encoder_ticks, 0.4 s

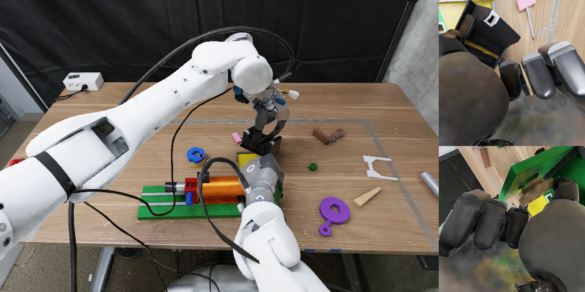R joints -66 -26 -46 -128 -129 -23 61, 424 -98 85, 29 -52 -80, -94 0 -34, 51, tips -62 -136 229, -60 -199 229, -27 -140 130, -8 -146 122, 9 -152 116. L joints 1 5 56 -69 55 -24 -59, 556 -89 128, -1 44 -90, 73 -61 -30, 66, tips -68 135 220, -71 216 219, -28 152 127, -8 158 118, 9 162 111. Camera 64 4 642, 67 3 -74, 2 -100 -2
1294,1757,1520,593,577,1792,2742,51,-62,-136,229,-60,-199,229,-27,-140,130,-8,-146,122,9,-152,116,2055,2100,2682,1266,2675,1780,1381,66,-68,135,220,-71,216,219,-28,152,127,-8,158,118,9,162,111

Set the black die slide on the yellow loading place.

1269,1757,1550,582,582,1810,2720,43,-62,-136,229,-60,-199,229,-27,-140,130,-8,-146,122,9,-152,116,2055,2100,2682,1266,2675,1780,1381,57,-68,134,220,-70,215,219,-28,152,127,-9,158,118,9,162,111
